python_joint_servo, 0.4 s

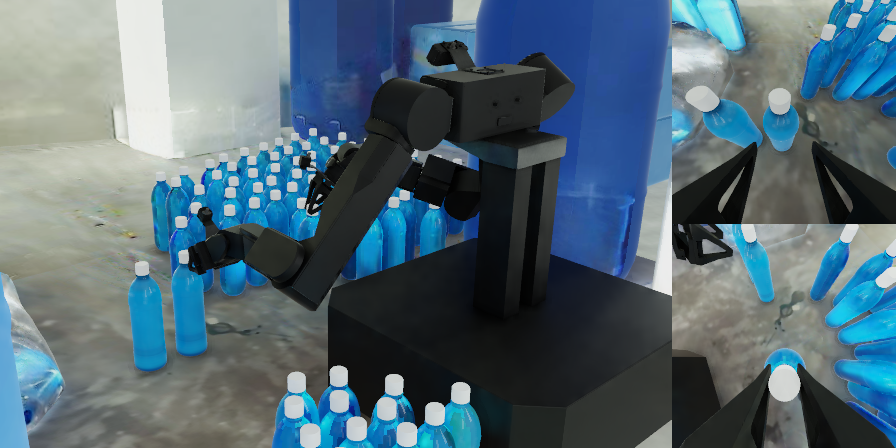R joints -34 3 37 -81 -32 26 69, 470 76 322, 27 58 -77, 90 -43 0, 30. L joints 3 -43 -14 90 44 13 -30, 468 401 259, 81 2 -58, 3 -100 0, 63. Camera -976 1230 954, 71 -61 -34, -65 -76 0
right.servo_j([-0.600, 0.056, 0.649, -1.418, -0.559, 0.451, 1.213])
right.gripper.move(0.030)
left.servo_j([0.059, -0.743, -0.246, 1.578, 0.761, 0.221, -0.521])
left.gripper.move(0.063)

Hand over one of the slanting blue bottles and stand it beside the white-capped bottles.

right.servo_j([-0.610, 0.069, 0.675, -1.420, -0.575, 0.429, 1.202])
right.gripper.move(0.000)
left.servo_j([-0.007, -0.737, -0.303, 1.591, 0.725, 0.046, -0.336])
left.gripper.move(0.100)
